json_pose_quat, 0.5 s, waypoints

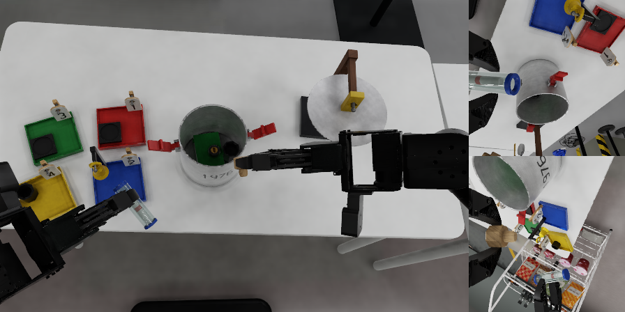R 423 -63 279, 15 85 -50, -42 51 75, 29. L 352 154 255, 53 -50 -69, 25 -68 69, 28. Camera 168 21 962, 36 -9 -93, -2 -100 8
{"right": {"position": [0.423, -0.063, 0.279], "rotation": [0.169, -0.153, 0.852, 0.471], "gripper": 0.029}, "left": {"position": [0.352, 0.154, 0.255], "rotation": [0.332, 0.892, 0.219, 0.213], "gripper": 0.028}}

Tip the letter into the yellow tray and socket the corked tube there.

{"right": {"position": [0.423, -0.063, 0.280], "gripper": 0.000}, "left": {"position": [0.342, 0.226, 0.235], "rotation": [0.307, 0.854, 0.349, 0.233], "gripper": 0.000}}
